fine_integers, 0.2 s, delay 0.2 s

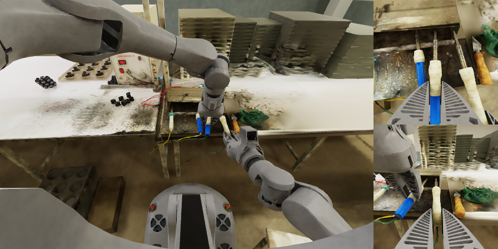R 256 -169 57, 92 8 -37, 9 -100 0, 21. L 330 -85 56, 36 -4 -93, -14 -99 -1, 26. Camera -225 23 544, 75 0 -67, -1 -100 0
25617,-16887,5712,-25606,-1073,-17293,2065,33044,-8503,5611,30604,-2152,5809,2626

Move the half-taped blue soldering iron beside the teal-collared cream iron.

25621,-16882,5704,-25607,-1072,-17288,0,33159,-8640,5830,30559,-2053,5844,0
